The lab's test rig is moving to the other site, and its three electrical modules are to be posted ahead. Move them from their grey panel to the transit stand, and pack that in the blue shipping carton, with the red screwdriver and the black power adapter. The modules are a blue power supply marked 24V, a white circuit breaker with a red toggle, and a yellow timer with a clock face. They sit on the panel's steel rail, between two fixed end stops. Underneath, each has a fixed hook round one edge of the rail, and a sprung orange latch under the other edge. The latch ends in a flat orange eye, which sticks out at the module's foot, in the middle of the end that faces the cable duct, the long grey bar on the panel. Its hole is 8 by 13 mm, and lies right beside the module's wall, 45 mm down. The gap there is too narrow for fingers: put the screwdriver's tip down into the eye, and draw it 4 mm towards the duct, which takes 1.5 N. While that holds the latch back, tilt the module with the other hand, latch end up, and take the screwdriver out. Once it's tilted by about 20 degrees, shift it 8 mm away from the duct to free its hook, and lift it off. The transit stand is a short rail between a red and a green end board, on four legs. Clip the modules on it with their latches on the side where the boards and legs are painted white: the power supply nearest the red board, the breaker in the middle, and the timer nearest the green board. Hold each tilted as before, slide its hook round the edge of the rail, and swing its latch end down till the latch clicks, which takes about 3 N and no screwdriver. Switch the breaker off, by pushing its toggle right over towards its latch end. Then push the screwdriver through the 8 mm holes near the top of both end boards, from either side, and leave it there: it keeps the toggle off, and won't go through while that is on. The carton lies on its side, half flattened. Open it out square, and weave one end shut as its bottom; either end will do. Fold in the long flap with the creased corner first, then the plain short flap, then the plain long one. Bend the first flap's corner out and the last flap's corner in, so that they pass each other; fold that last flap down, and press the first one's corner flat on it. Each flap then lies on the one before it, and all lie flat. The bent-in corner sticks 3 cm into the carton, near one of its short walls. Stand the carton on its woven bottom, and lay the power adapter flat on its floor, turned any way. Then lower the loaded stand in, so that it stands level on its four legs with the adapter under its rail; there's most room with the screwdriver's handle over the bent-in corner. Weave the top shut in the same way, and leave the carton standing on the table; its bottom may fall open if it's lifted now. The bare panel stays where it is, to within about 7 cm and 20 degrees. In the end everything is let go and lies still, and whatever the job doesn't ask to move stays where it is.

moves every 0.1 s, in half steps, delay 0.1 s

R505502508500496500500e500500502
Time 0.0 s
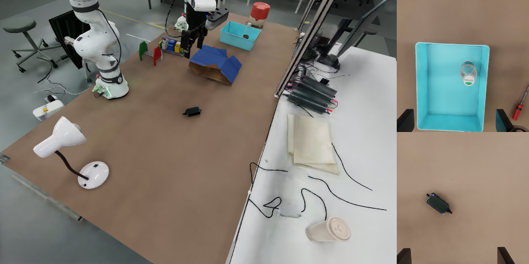C554 R503602415496600499448497415088e402549470 L631607653498600502459501409088e527554703

R515506527500486500500e502500504
R531512555500474500500e505500510
R545518586500460500500e506500516
R551524612500448500500e506500520
R551528636502438500500e504500526
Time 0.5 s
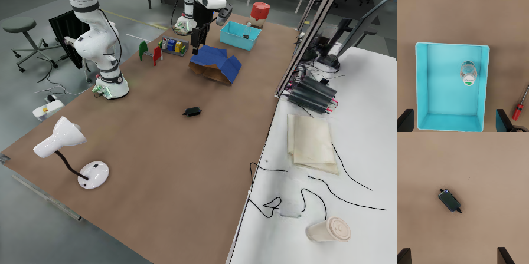C554 R510605430496600499471498404088e402549472 L631607653498600502459501409088e527554703

R549532656502430500500e503500528
R541536679502422498500e501500532
R531540698502416498500e499498534
R513542714502410500500e496498537
R493540722502406500500e494500537
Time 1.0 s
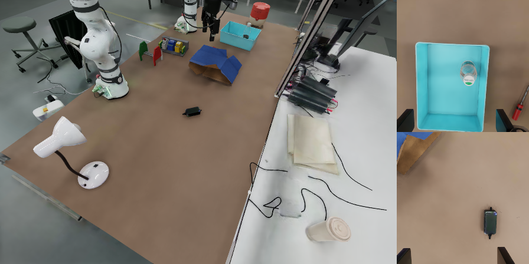C554 R521615484498600498552500414088e403549481 L631607653498600502459501409088e527554703

R474542728502404500500e490500537
R452544728502404500500e486498538
R429544722502402500500e481498536
R408544712502402500500e479498532
R392542695502406500500e475498531
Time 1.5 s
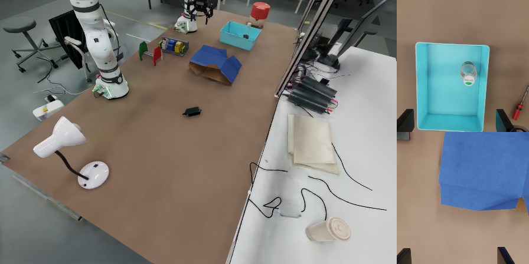C554 R508626540499600498598501483088e401549490 L631607653498600502459501409088e527554703

R381538678502410500500e474498527
R371536661502414500500e474498523
R369536637502420500500e474498519
R372532615502428500500e473498515
R382526594502436500500e477498512
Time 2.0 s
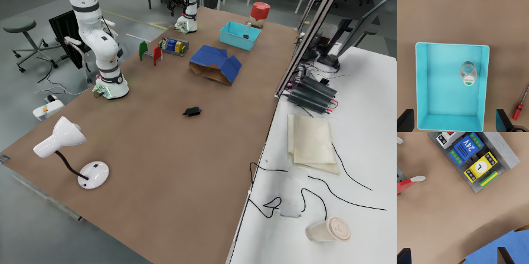C554 R474636585499600499579501561088e395549497 L631607653498600502459501409088e527554703

R396522572502446500500e479498508
R415518552502458500500e482498506
R439512534502470500500e486498503
R468506519502482500500e492500503
R490502505500494500500e496500500
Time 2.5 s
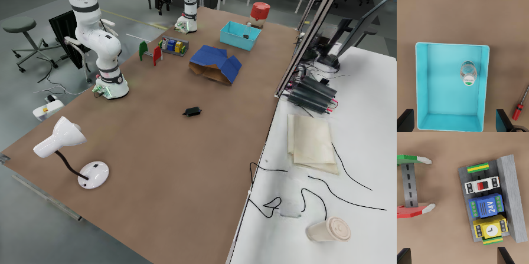C554 R451641601500600500548500588088e391549499 L631607653498600502459501409088e527554703

hold
hold
hold
hold
hold
L493508495501500494460
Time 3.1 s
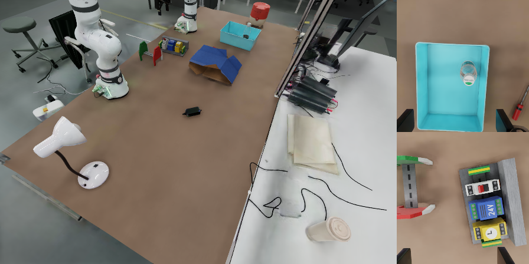C554 R450641601500600500546500589088e391549499 L631607653498600502459501409088e526553704

L489516489505500489460
L469540473510498475460
L460554462513496465464
L445574451516496454475
L443580451519496450485
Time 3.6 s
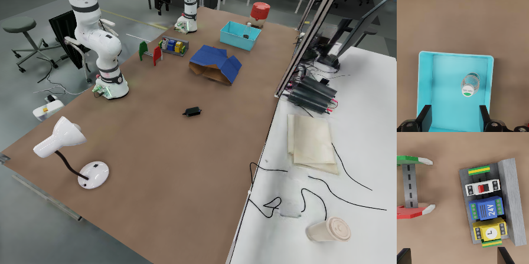C554 R450641601500600500546500589088e391549499 L623618645522597511463519409045e513549705

L443584449519496448495
L443580451517496450500
L446574457512498457500
L444572459510502461500
L441572468505506469500
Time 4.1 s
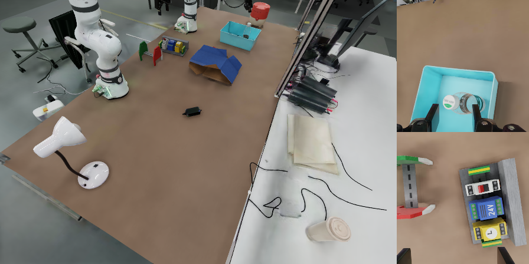C554 R450641601500600500547500589088e391549499 L608639632558577524478544413040e500547706

L437572470501508474500
L438570478498510484500
L434570482495514488500
L431568489490518497500
L429566497488520501500
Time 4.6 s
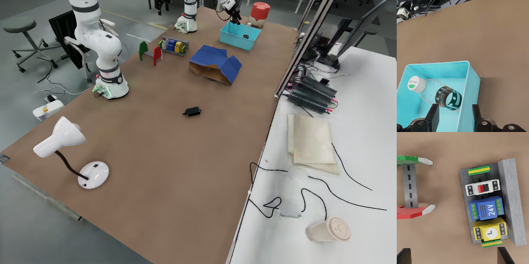C554 R450641601500600500547500589088e391549499 L590658626571569515474545415040e497547705

L428562501486522505500
L426564499487524507500
L424568501487524507500
L426566501485524508500
L430566499485524508500
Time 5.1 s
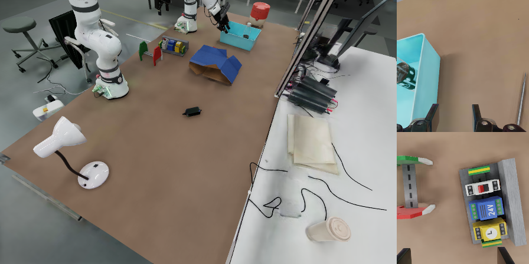C554 R450641601500600500547500589088e391549499 L570676625566575491453532418040e494547707

L434566500485524510500
L450572499487522507500
L464576497489520507500
L485578495489518507500
L497578494489518507500
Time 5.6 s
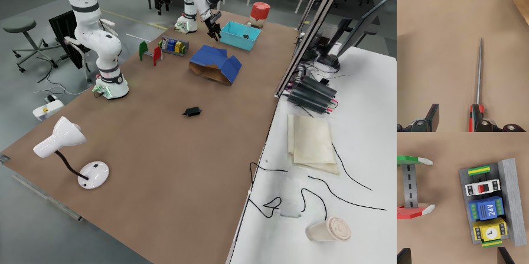C554 R450641601500600500547500589088e391549499 L557692626558577472437521425040e501548702

L504560496490514505500
L502542496492508503500
L502512496
hold
hold
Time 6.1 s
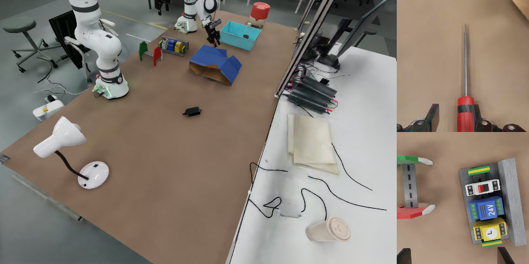C554 R450641601500600500547500589088e391549499 L557704625552577463430514430040e516552695

hold
L495506494
L489516489500498500500
L493526489
L503532492
L510530495
L510530495
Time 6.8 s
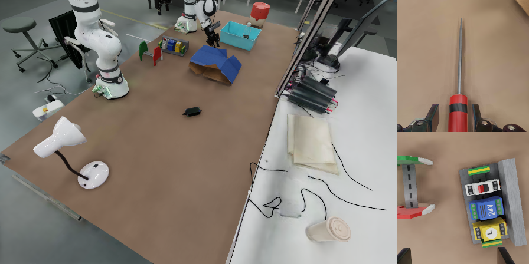C554 R450641601500600500547500589088e391549499 L557709623553577463431514429040e520554692

L504520496
L502512498
L500504500500500500460
L500502500500500500460
L500502500500500500462
